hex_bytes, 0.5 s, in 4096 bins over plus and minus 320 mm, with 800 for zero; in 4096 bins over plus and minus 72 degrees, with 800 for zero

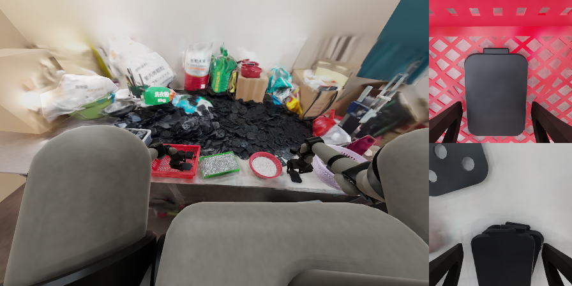R 491 656 387, -1 100 0, 100 1 -2, 70. L -204 660 437, 27 96 -1, -7 0 -100, 63. Base. Camera 677, 0 72 70, 100 0 0

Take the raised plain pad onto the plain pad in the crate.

7E182980A7EB7EE80B3288008008008008008004D8800800800
